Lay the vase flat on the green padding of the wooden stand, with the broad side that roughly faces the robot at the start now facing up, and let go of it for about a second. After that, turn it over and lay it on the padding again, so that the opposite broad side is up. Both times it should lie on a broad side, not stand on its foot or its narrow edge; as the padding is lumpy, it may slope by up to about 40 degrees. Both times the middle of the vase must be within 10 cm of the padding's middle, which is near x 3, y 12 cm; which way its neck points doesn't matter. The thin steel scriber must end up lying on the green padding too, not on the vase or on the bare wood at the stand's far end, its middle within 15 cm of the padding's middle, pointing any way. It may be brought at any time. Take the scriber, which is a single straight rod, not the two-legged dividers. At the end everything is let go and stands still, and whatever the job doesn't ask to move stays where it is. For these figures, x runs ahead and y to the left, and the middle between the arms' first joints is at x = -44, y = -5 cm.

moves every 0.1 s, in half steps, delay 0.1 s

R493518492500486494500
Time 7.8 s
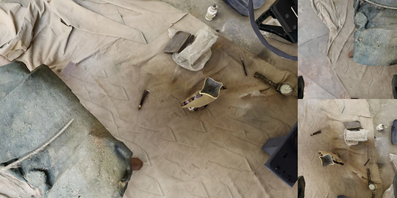C576 R552603316468590529567500575098 L454601204465589530564500577099

R487536482498474489500
R479564470496454480500
R468576461497440476500
R466584458497430473500
R466584461500428473500
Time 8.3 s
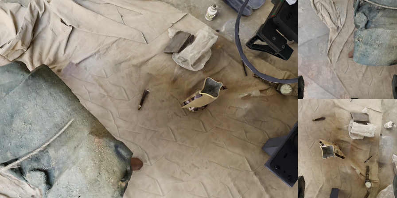C576 R549613311472594518549498587098 L454601204465589530564500577099

R469578468502434475500
R473570473501440477500
R477564477501444480500
R480564477500444479500
R482568476500444479500
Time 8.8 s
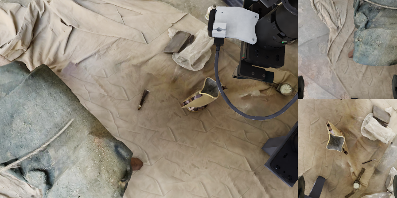C576 R544628304482598507512495599098 L454601204465589530564500577099

R480570475499444477500
R485578476499446477500
R487582479499446477500
R497588487498452480500
R500590494498456483500
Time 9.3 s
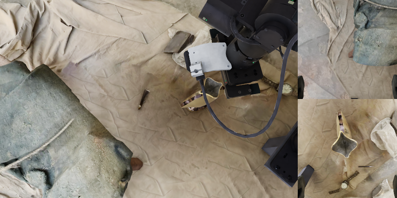C576 R540643299494600500479498598098 L454601204465589530564500577099

R503578500501470489500
R500566500500478494500
R499538498502486499500
R499518498502490499500
R500506497500494497500
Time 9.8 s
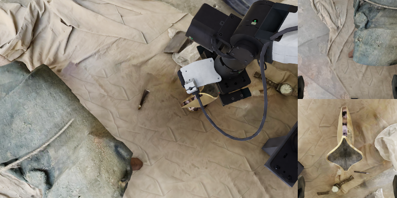C576 R539656299499600500465499594098 L454601204465589530564500577099

R506506495499494496500
R509506492498494494500
R511506491498496494500
R511506491496496493500
R512506489496496493500
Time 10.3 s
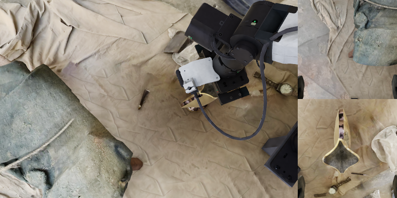C576 R538656300497600501464498593098 L454601204465589530564500577099

R512506489496496493500
R512506489496496493500
R512506489496496493500
R512506489496496493500
R512506489496496493500
R511504491498498494500
R510502494
R506500498
hold
